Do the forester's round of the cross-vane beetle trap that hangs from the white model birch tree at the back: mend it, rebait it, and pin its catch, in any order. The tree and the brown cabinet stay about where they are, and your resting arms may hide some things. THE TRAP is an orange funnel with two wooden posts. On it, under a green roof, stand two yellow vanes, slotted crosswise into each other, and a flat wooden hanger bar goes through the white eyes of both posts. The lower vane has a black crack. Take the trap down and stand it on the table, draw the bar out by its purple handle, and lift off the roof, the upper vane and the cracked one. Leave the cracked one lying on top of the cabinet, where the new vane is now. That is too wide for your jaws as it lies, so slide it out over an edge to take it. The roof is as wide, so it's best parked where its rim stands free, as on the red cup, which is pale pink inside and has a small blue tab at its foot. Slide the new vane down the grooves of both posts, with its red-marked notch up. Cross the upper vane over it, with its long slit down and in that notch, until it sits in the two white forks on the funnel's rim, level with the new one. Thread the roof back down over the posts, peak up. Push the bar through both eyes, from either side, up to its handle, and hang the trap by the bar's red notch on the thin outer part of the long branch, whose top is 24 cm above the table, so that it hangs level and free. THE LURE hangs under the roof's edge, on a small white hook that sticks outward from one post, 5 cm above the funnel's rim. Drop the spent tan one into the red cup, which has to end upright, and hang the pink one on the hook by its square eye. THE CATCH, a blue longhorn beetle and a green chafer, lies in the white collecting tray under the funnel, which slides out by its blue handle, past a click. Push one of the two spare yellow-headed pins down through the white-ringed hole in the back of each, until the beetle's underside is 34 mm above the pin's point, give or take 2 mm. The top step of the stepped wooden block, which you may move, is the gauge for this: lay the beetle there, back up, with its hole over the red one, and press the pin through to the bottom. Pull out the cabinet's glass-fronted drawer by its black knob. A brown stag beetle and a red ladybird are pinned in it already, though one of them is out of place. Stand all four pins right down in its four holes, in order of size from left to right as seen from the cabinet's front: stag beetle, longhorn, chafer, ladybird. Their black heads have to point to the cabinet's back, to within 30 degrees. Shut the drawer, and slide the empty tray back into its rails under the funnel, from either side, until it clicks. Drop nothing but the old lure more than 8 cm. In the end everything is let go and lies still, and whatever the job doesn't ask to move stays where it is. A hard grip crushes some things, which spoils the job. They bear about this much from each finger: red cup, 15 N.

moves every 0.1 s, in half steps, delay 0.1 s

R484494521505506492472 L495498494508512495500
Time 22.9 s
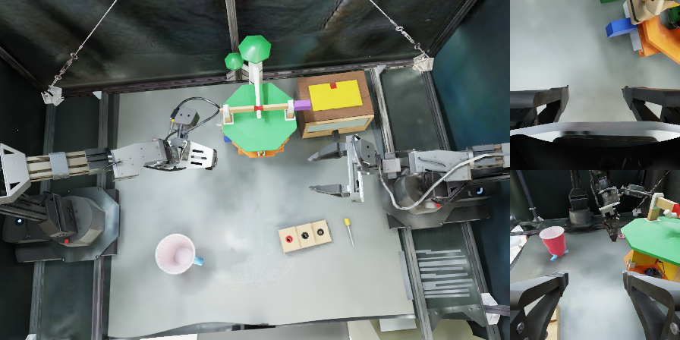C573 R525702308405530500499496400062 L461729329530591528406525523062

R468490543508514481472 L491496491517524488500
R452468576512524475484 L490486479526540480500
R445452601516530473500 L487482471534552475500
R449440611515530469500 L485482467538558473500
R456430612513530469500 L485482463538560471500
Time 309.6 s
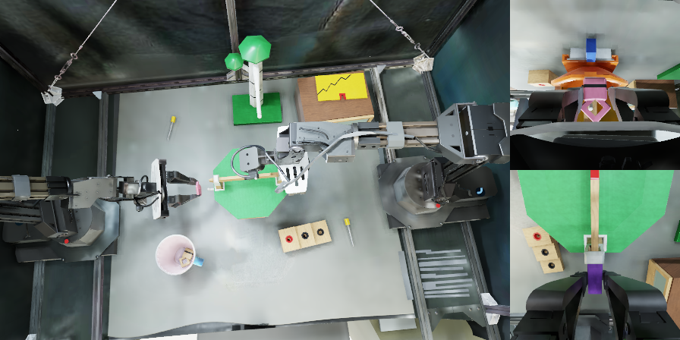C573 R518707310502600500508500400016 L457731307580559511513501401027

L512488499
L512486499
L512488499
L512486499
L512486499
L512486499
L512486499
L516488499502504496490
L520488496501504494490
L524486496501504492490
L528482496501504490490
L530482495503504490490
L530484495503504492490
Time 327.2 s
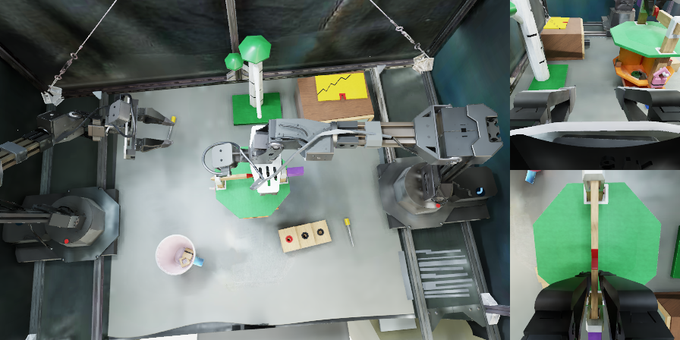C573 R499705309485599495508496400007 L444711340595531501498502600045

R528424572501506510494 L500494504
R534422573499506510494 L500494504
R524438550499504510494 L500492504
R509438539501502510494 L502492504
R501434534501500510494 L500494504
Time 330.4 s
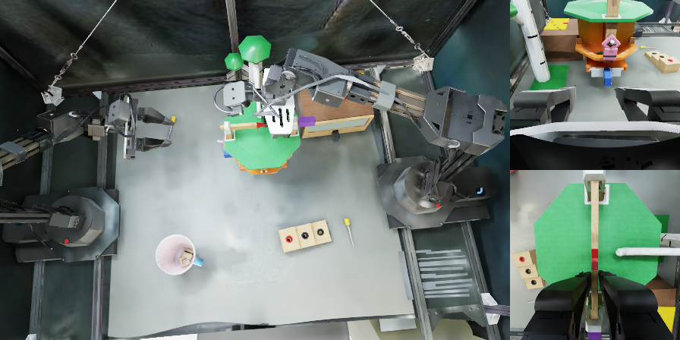C573 R505692335484599495506496400007 L444711340595531501498501600045

R495484506501502506494 L500496502
R495484506501502506494 L500496502
R495484506501500506494 L500496504
R495484506501500506494 L500496504
R495484506501502506494 L502496502
R495484506501502506494 L502496502
R495484506501502506494 L500494502
R495484506501502506494 L500496502
R495486506 L500496502
R495484506501500506494
R495484506501500506494 L500496502
R495484506501502506494
R495484512503502506494
R494484519503500508494
R494484523503502508494 L500496502
R494484525503502508494
R494484525503502508494
R492482523505502508494
R490484523505502508494
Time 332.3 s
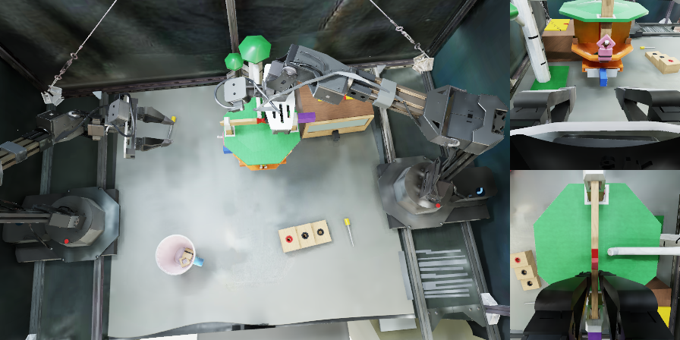C573 R505692338483598497506498400007 L444711340595531501498501600045

R492484525503500506494
R492484525503500506494
R492484527501502506494
R494484525501502506494
R494484523501502506494
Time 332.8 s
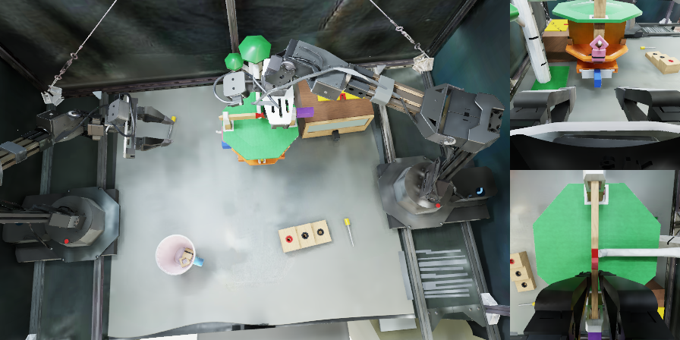C573 R504692342482598498506499400007 L444710340595531502498501600045

R494484521501500506494
R494484523501500506494
R494484523503500506494
R496482520501502506494
R496484522
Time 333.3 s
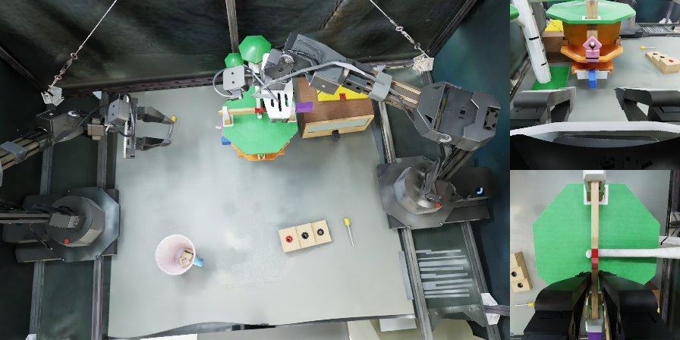C573 R504692345482598498506499400007 L444710340595531502498501600045

R496484522
R496488518
R497494516500500504494
R499496514500500502494
R499496512
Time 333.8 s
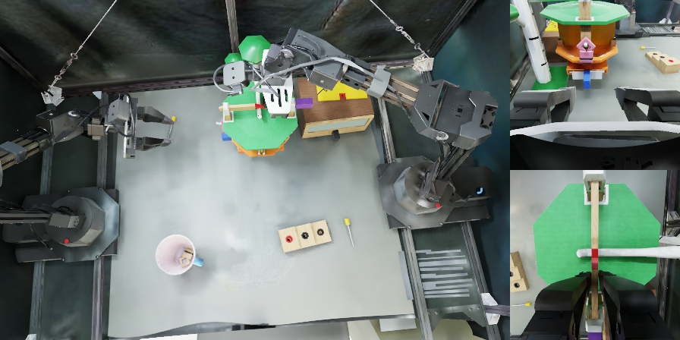C573 R504693347482598498506499400007 L444710340595531502498500600045

R501494510
R503492508
R503500508
R503502506
R501498506
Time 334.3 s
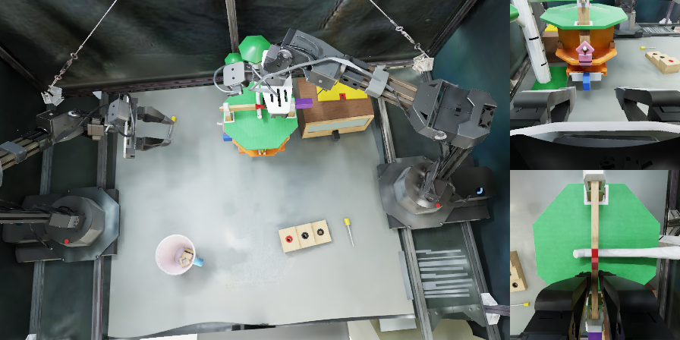C573 R504695348483598497506498400007 L444710340595531502498500600045

R501498506
R501500506501502506494
R503504506
R504506504
R505510506
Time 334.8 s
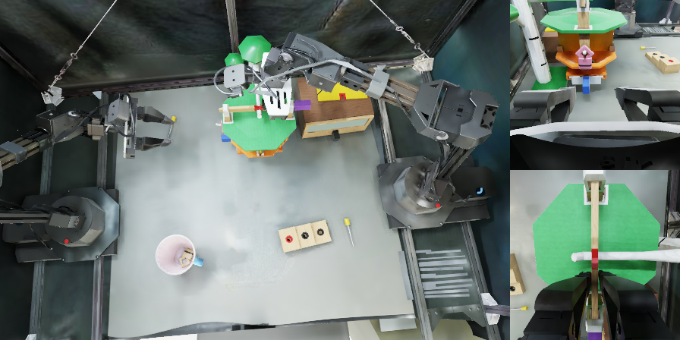C573 R503696348481598498506499400007 L444710340595531502498500600045

R500500500
R500500500
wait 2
R500502502500500500536 L523516506500500502493
R500500502500500500536 L543532512498500502493
R500502502500500500526 L572552518498500502495
